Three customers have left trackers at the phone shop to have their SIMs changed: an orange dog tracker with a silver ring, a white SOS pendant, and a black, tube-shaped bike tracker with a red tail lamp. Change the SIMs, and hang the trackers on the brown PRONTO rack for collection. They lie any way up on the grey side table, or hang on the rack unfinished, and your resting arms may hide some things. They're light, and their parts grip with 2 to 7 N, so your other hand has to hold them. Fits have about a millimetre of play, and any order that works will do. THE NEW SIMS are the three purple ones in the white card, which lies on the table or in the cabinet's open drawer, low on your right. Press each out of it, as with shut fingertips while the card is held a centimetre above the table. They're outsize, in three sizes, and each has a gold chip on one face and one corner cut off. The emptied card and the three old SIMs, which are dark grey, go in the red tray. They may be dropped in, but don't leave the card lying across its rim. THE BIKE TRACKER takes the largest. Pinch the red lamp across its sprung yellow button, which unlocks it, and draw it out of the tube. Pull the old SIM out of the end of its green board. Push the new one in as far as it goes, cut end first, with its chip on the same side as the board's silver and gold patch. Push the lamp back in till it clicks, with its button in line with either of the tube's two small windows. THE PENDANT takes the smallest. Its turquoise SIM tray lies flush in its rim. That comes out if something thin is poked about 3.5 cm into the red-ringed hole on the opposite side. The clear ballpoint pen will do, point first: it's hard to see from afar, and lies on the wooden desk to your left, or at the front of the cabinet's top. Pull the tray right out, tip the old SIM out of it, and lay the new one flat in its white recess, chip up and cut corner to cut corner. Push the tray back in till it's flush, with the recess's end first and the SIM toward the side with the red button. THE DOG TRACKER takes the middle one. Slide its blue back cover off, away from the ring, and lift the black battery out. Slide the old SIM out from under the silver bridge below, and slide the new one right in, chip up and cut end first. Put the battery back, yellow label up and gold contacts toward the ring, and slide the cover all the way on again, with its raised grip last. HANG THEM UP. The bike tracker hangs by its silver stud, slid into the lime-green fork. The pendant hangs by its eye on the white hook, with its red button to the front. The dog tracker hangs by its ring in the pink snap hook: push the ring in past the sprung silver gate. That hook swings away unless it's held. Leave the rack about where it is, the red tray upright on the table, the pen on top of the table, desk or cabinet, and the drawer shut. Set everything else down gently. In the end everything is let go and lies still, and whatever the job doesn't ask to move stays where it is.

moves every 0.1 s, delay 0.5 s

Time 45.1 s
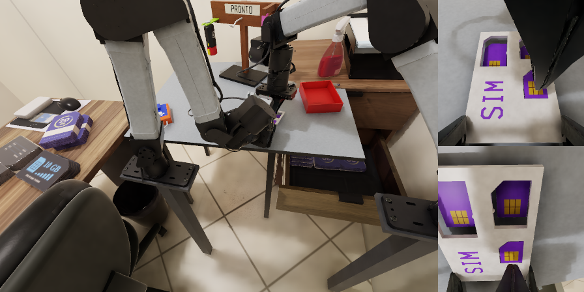C547 R530609367489597478584497446000 L522613364546554570583501445067

R500503501
R501506502500501500500
R501509502
R502511502500502500500
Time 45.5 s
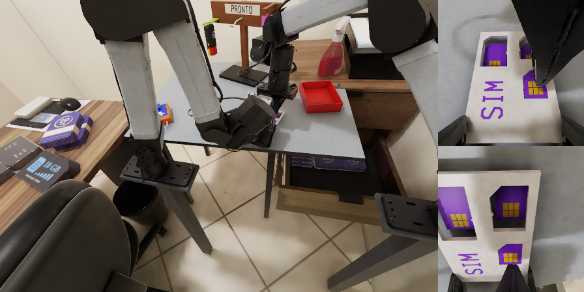C547 R530609368489597477584497445000 L522613364546554570583501445067

R502512501
R502513499
R501512499
R501509499
R501507499
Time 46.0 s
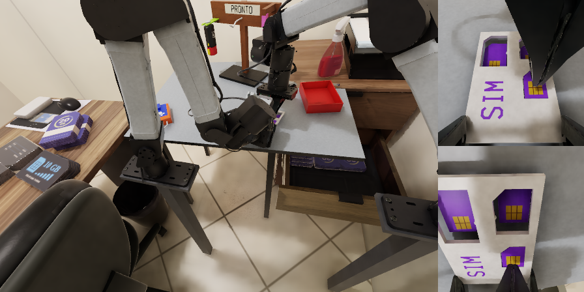C547 R530610368488597478584498445000 L522613364546554570583501445067

R502506499
R501506499
R501506499
R501506499
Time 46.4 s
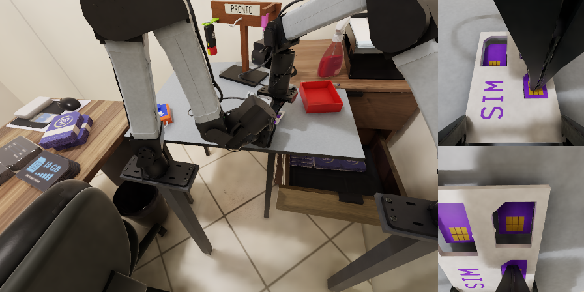C547 R530612369487597479583499445000 L522613364546554570583501445067

R501504500
R501502501
hold
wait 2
R499485504502500501500
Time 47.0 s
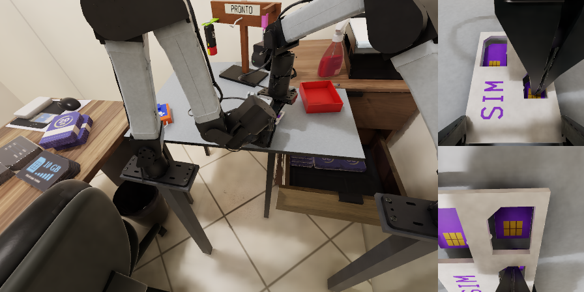C547 R530614368487597477583498444000 L522613364546554570583501445067

R497470506504500502500
R495456510506500503500
R493454512508499504500
R493447512509499505500
R496440507507499504500
R509440503509498501500
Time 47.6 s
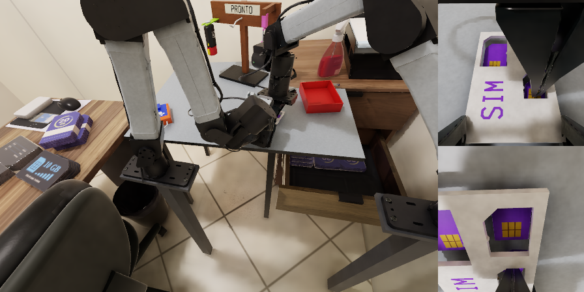C547 R530614368487596477583497444000 L522613364546554570583501445067

R521445500512497499500
R530453496511497497500
R537459493511496495500
R539463493512495495500
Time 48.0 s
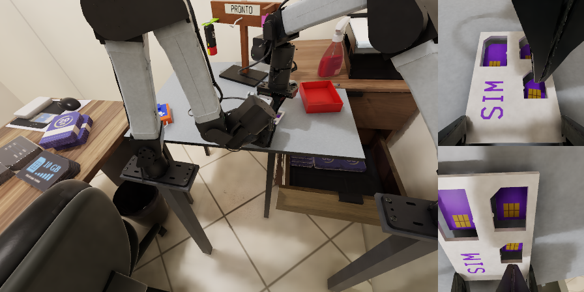C547 R530608368488596476583496444000 L522613365546554570583501445067

R540461493514493496500
R540459493514493496500 L504486501500500498490
R539459492513493496500 L508472501501500497490
R539462490512493495500 L513458501501500494490
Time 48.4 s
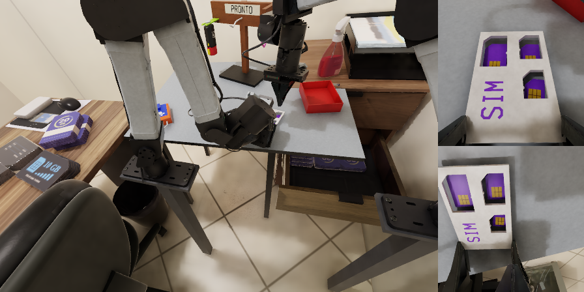C547 R536596368489598482582499443000 L522613365546554570583501445067

R531470491509493495500 L513461501501500493490
R539465489511492494500 L506460501501500495490
R549459485513492493500 L499459500
R560451482515492492500 L505450509498494498490
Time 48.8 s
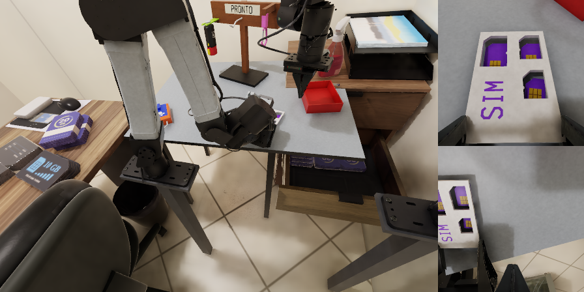C547 R548587364494599490584499446000 L522612364546555570583501445067

R562447483517491492500 L514446518495488496490
R555455484515490491500 L526464522493486495490
R547463484512490491500 L533483521492487495490
R541469484509490491500 L536503518491489500490
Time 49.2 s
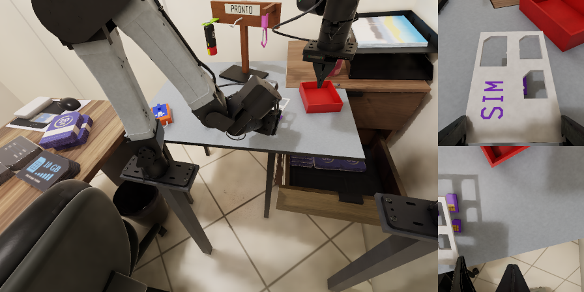C547 R559580362498600498586501449000 L525601365547553570583499445067

R529477487506492493500 L523510512493492502490
R527473489508492494500 L524505512493491499490
R528468489510492494500 L526501515493490499490
R533461489512493494500 L533501518493488499490
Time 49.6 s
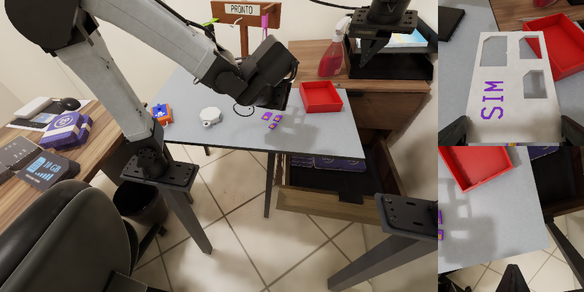C547 R578566358503599513587504452000 L531586369541556572588497452067

R526464490511493494500 L526503515494490499490
R526463490511492494500 L526503515493489499490
R529461489512492494500 L528503517492488500490
R533457486513491495500 L535503519492486499490
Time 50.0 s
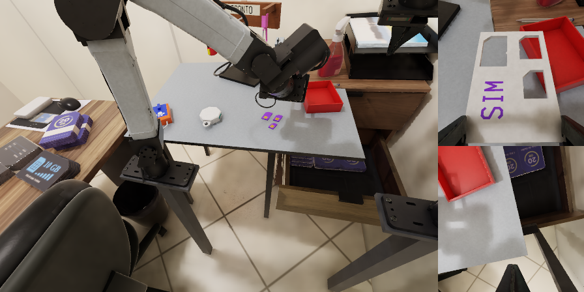C547 R588560356507598520590502456000 L540587373533562571592497460067

R522462488511491496500 L525504514494489498490
R519464488511490495500 L525505514494489497490
R521465488511490495500 L526505516493488499490
R528461486512491494500 L533505520493486499490
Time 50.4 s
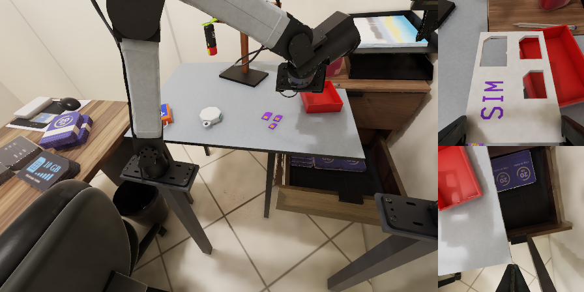C547 R597554354510596527591502458000 L551587378524567570595498469067

R518464489511491495500 L523507515494489498490
R514468491509489495500 L516514510496492498490
R514473493508489496500 L510518505497494499490
R516474494508491495500 L508521505498495500490
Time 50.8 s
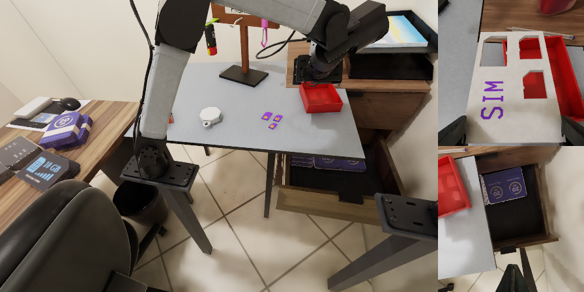C547 R608546352513593535592502460000 L561586382516571568598498479067

R512477496507491496500 L505522504498496502490
R508479497506491496500 L503520503498496503490
R505481498505492497500 L502516503498497502490
R500485499504493498500 L500515501499498501490
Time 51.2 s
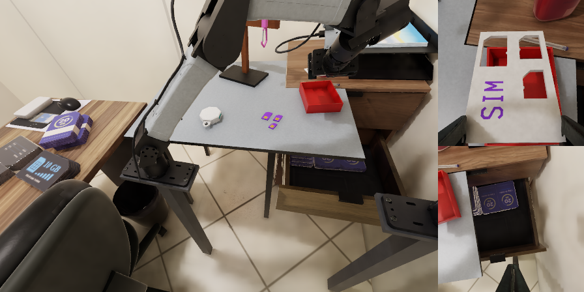C547 R618540349515590541593501463000 L569587386511574566599496488067

R496489499504494498500 L498515499499499502490
R494491498503495499500 L497516497499499503490
R494492497503496499500 L495519496500499504490
R494494497502496499500 L495521495500500505490
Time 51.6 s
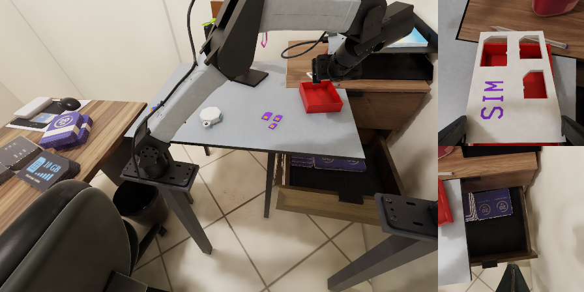C547 R625536348516588545594500466000 L572591387508575565600497491067

R494494497502496499500 L494522496500500505490
R494494497502497499500 L494519497500499505490
R494494497502497499500 L494516497500499505490
R494494497502497500500 L495514497500499505490
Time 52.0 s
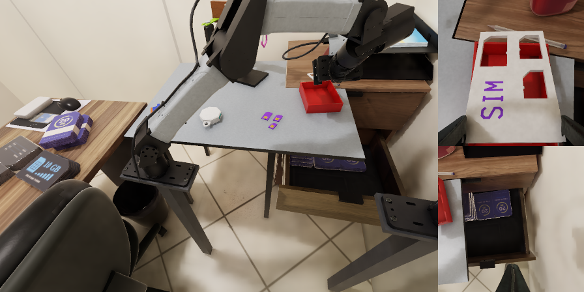C547 R625536349515588546595500468000 L573592387509575565600496491067

R494494497502497500500 L495514497500499505490
R494494497502497499500 L496512497500499504490
R495494497502498499500 L498507498
R496495497 L499501498
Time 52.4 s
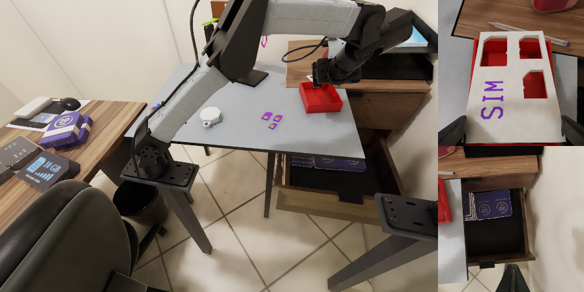C547 R625536349515588546595500469000 L573594387508575565600497491067

R496495497
R497497498
R498499500
hold
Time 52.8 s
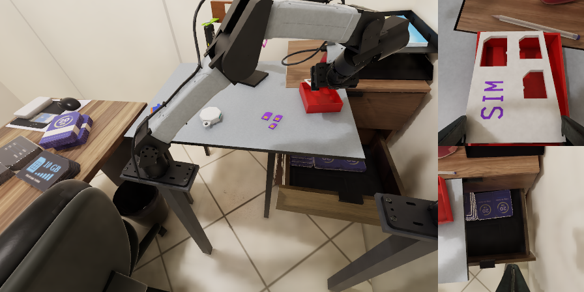C547 R625536349514588546595500470000 L572597387505576565600501492067

hold
hold
hold
L502508499500501500490
